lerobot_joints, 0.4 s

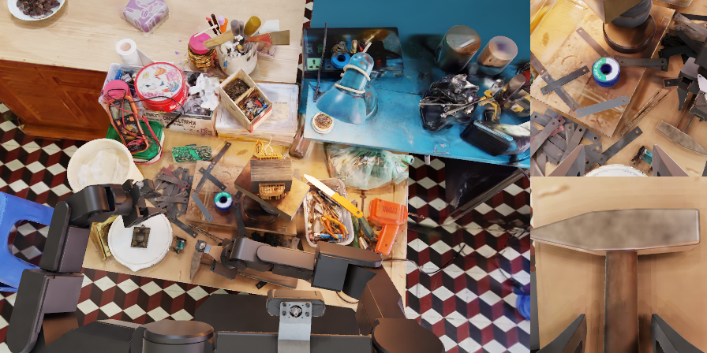R joints -33 1 82 -87 -43 -3 63, 240 193 21, -5 49 -87, 96 -21 -17, 40. L joints 14 -62 -6 96 84 -60 -69, 353 323 252, 24 -66 -71, -94 -35 1, 42. Camera 49 50 1267, 35 0 -93, 3 -100 1
{"right_j1.pos": -33.0, "right_j2.pos": 0.6, "right_j3.pos": 81.6, "right_j4.pos": -87.3, "right_j5.pos": -42.6, "right_j6.pos": -3.4, "right_j7.pos": 62.8, "right_grip.pos": 40, "left_j1.pos": 14.0, "left_j2.pos": -62.0, "left_j3.pos": -6.0, "left_j4.pos": 95.5, "left_j5.pos": 83.9, "left_j6.pos": -59.7, "left_j7.pos": -68.6, "left_grip.pos": 42}

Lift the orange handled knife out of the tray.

{"right_j1.pos": -34.5, "right_j2.pos": 5.4, "right_j3.pos": 79.0, "right_j4.pos": -99.5, "right_j5.pos": -43.6, "right_j6.pos": -7.8, "right_j7.pos": 70.9, "right_grip.pos": 41, "left_j1.pos": 14.0, "left_j2.pos": -62.0, "left_j3.pos": -6.0, "left_j4.pos": 95.5, "left_j5.pos": 83.9, "left_j6.pos": -59.7, "left_j7.pos": -68.6, "left_grip.pos": 42}
